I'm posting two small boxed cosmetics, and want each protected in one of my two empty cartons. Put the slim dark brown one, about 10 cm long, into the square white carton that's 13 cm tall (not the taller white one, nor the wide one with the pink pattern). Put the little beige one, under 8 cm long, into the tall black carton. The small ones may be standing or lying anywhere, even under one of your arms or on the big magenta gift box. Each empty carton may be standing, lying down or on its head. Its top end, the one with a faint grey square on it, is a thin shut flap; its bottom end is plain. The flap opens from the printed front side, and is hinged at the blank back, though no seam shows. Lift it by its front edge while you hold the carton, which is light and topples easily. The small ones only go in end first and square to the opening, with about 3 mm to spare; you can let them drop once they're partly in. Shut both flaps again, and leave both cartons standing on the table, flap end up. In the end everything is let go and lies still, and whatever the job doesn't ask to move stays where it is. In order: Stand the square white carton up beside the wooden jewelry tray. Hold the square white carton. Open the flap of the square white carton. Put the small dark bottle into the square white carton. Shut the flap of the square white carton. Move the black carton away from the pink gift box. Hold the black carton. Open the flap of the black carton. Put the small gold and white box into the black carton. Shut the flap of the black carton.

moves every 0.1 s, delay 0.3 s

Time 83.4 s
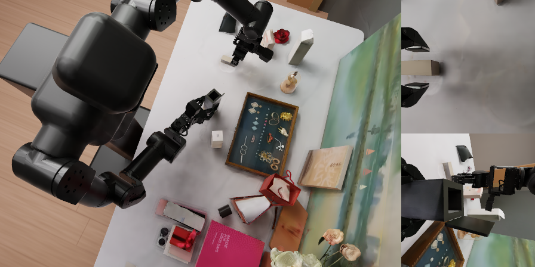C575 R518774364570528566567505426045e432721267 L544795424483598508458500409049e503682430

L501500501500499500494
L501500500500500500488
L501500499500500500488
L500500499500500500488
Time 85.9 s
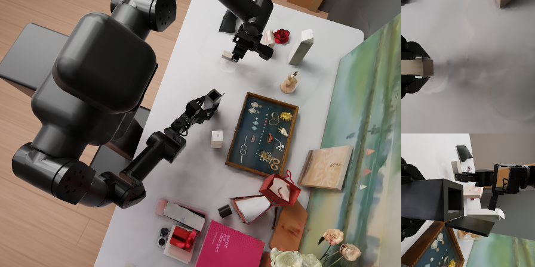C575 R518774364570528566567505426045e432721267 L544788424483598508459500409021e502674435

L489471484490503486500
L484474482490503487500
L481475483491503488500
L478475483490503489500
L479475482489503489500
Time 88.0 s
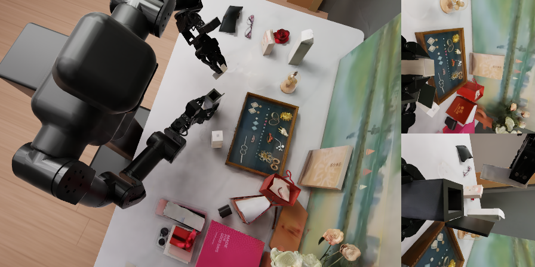C575 R518774364570528566567505426045e432721267 L523735377563538432434481428020e493648445

L495505484491501490500
L496505487493501491500
L499502493496500494500
L500502495497500496500
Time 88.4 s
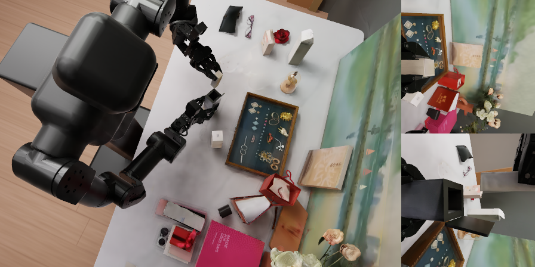C575 R518774364570528566567505426045e432721267 L519735370566519427430481432020e491661445

L499502494496500495500
L499502493496500495500
L499502494497500496500
L499502495497500496500
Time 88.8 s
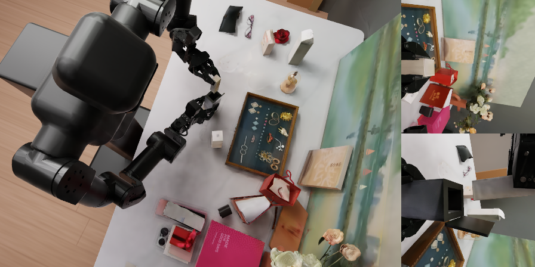C575 R518774364570528566567505426045e432721267 L518736366566508426427483433020e489671443

L498502494496500496500
L499502495497500496500e491513497
L500501498e493507500
hold
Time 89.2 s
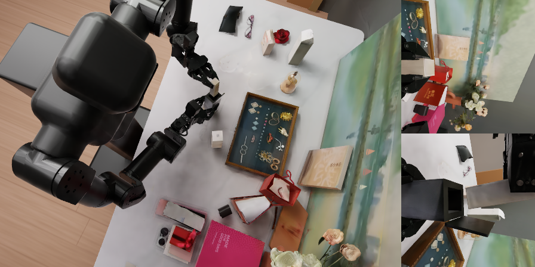C575 R518774364570528566567505426045e432721267 L517737364566502425426484434020e488676441

hold
hold
hold
L500505501
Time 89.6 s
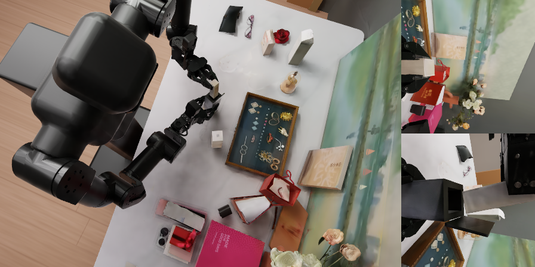C575 R518774364570528566567505426045e432721267 L517737364567500425426484434020e486679441

L500510502499499500500
L500510503
L499508503
L499505505
L499503505
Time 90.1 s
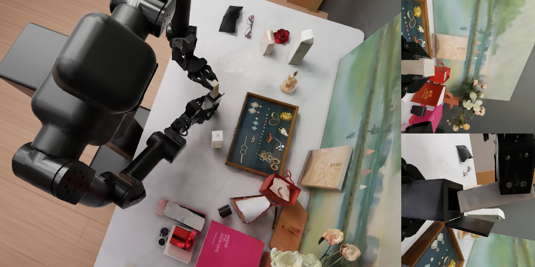C575 R518774364570528566567505426045e432721267 L517740364567499426427484434020e485681440

L500504500508500501500
L500506494513501501500
L500501495510501501500
L500501496507500501500
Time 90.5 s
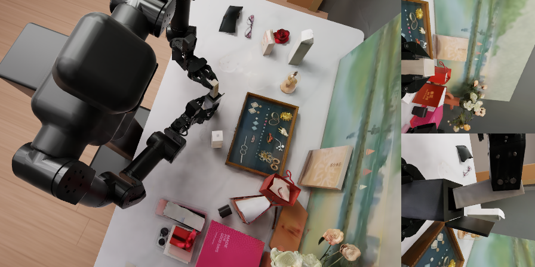C575 R518774364570528566567505426045e432721267 L517742365567502426427487433020e485681440

L501503495507500501500
L501503495508500501500
L501503494508500501500
L501501496506500501500
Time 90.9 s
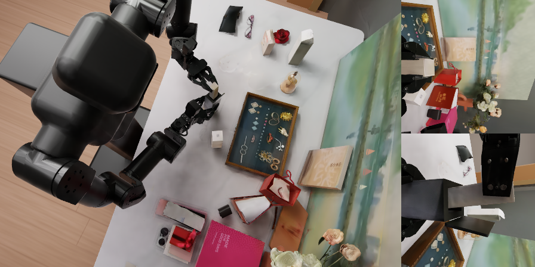C575 R518774364570528566567505426045e432721267 L517744363566513426426495433020e488675442

L500499498
hold
hold
hold
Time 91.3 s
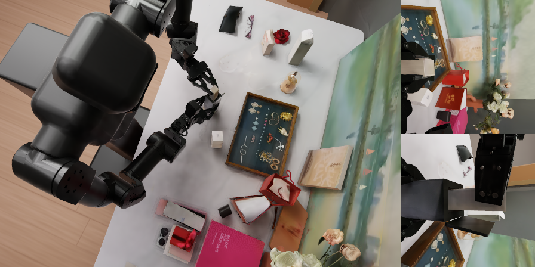C575 R518774364570528566567505426045e432721267 L517744361566520428426500433020e489671443

L501504501
L501507501
L500508500
L499508499
L499508500
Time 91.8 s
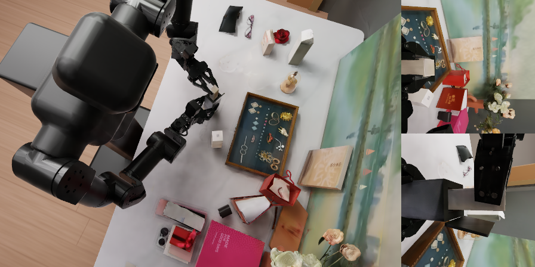C575 R518774364570528566567505426045e432721267 L517746362566520428426501432020e489672443

L500507500
L500505500
L500502499499500500517
L499501499499500500517
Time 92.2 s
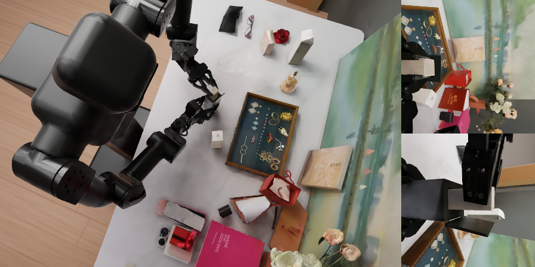C575 R518774364570528566567505426045e432721267 L517749362566520428426501432020e488674442

L499500499500500500513
hold
hold
hold
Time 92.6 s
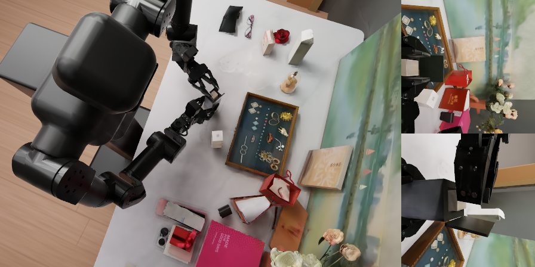C575 R518774364570528566567505426045e432721267 L517749362566520428426500432035e488675442

hold
hold
hold
hold
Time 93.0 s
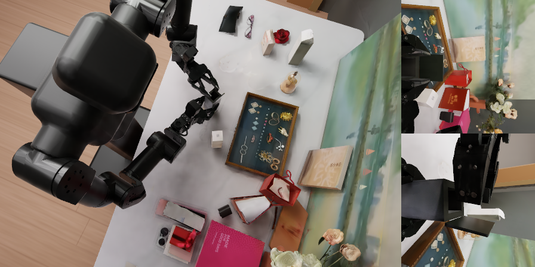C575 R518774364570528566567505426045e432721267 L517750362566523428427500432036e489671443

hold
L501498499506500506495
L502495498512500511495
L502489495513500512490
L501488494512500513493
L501488493512501513489
L502488493513501512492
L503487492513500512489
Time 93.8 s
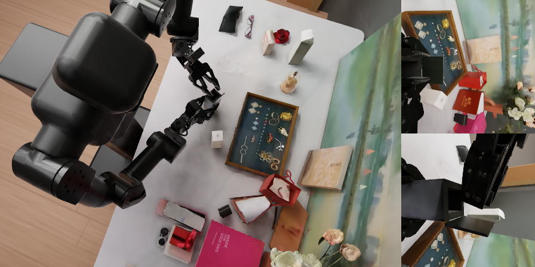C575 R518774364570528566567505426045e432721267 L518748362561545435427501432028e492659444

L503486492512501512492
L503486492512501512490
L504486492513501511493
L506486489512501510494
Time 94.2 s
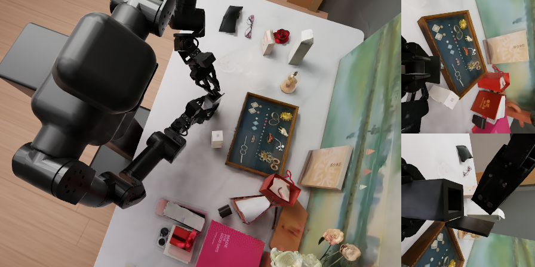C575 R518774364570528566567505426045e432721267 L518745361548572450427501431014e496642444

L508486488511501510500
L518488480508502506495
L527490470505502503495
L523503477
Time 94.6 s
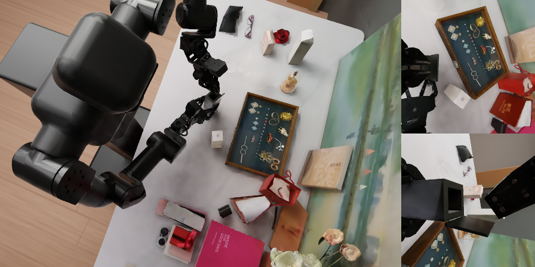C575 R518774364570528566567505426045e432721267 L518743360534587465428501431005e497638443

L516512485
L498515503
L488509512
L483508517500500501504
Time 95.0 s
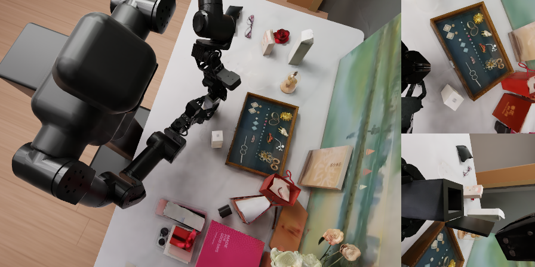C575 R518774364570528566567505426045e432721267 L526744352532589468426502433000e499647442

L481509517
L482512516
L483514514
L488515510
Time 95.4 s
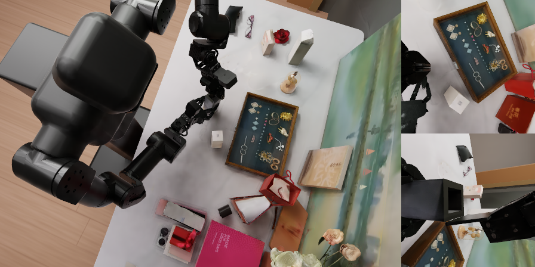C575 R518774364570528566567505426045e432721267 L521747358533589467426502433000e499645443

L492515508
L496511503
L497507500
L499503499
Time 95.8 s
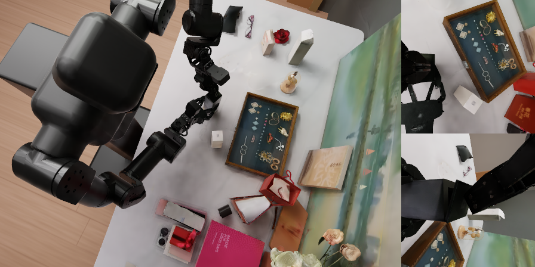C575 R518774364570528566567505426045e432721267 L517752362532589468426503433000e498644443

hold
L491482508
L483463517
L486473513e504450489
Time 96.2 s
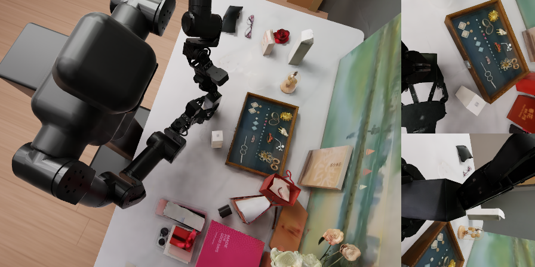C575 R518774364570528566567505426045e432721267 L516754362532589468426502433000e498641442

L493493504e505483493
L497501499
hold
hold
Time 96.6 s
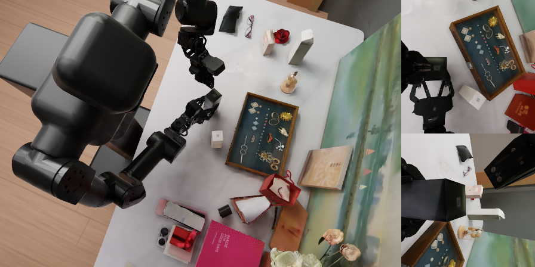C575 R518774364570528566567505426045e432721267 L512744367532589468426502433000e498629440

hold
hold
R500500500500500500529 L505497513499500500518
R500500500500500500529 L509494528500500500518
R500500500500500500525 L513495540502499500514
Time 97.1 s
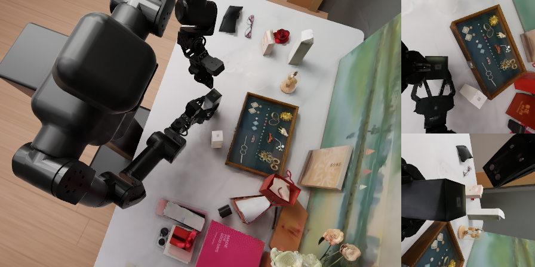C575 R518774364570528566567505426045e432721267 L512744367532589468426502433000e499626439

R500498500501500500508 L512495538501499500522
R500498500 L513495539501499499519
L512495539502499500513
R492495493 L512494539502500500521
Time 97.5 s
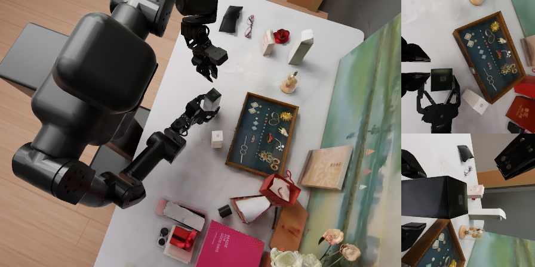C575 R518775364570529566567505426072e431721266 L516742378531589466426500433022e497616436

R483492484 L513494538501500499519
R479493481 L512495536501499499513
R486495488 L508497524
R489495491 L507497519501500500519
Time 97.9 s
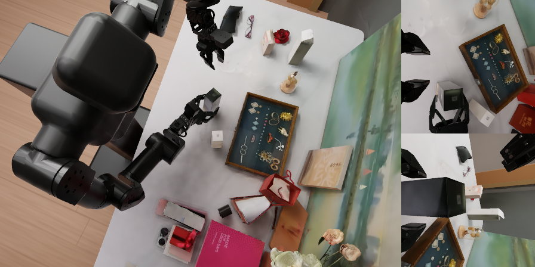C575 R515773361570528566567505426072e429720263 L521739392531589466426501433049e494609433

R489496491 L506496518500500500518
R489497491 L507496520501499499513
R491497493 L505497516
R493497494 L504498512
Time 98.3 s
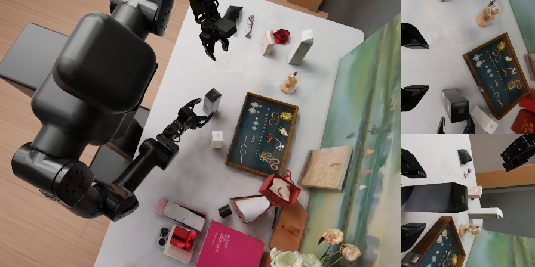C575 R510771356570528566567505426072e425720256 L523738400531589467426501433066e492606432

R494499495 L504498510
R495499496 L503498509
R496498496 L503498509
R496498496 L503498509
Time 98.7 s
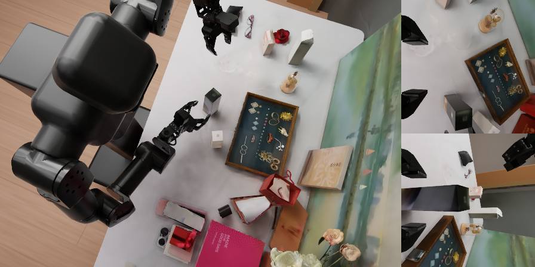C575 R507770353570528566567506426072e422719253 L525737405532589467426501432069e491605432

R495499496 L504498509
R496500498 L503499507
L502499504
hold
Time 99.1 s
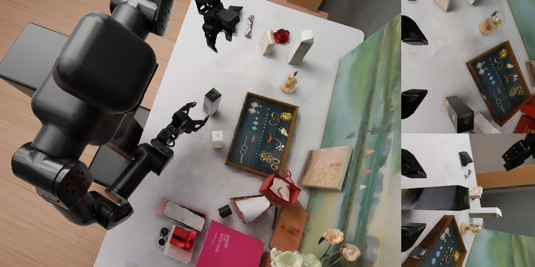C575 R506769352570528566567506426072e421719251 L526737407532589467426501432069e491605432

hold
hold
hold
hold
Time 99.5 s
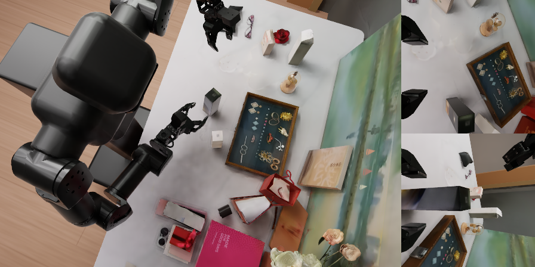C575 R505769352570528566567505426072e421719250 L526737408532589467427501432069e491604432

hold
hold
hold
hold
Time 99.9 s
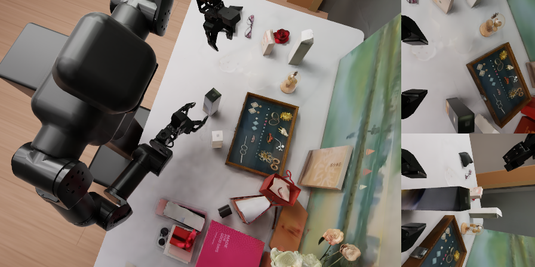C575 R505769352570528566567505426072e421719250 L526737408532589468427502432069e491604432

hold
hold
hold
hold
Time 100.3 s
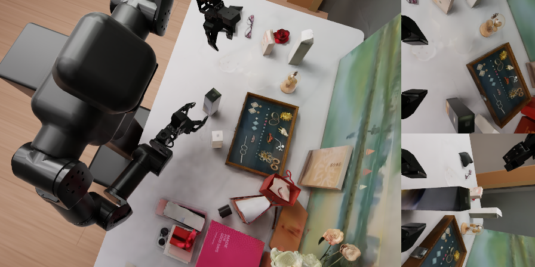C575 R505769352570528566567505426072e421719250 L526737408532589468427502432069e491604432

hold
hold
hold
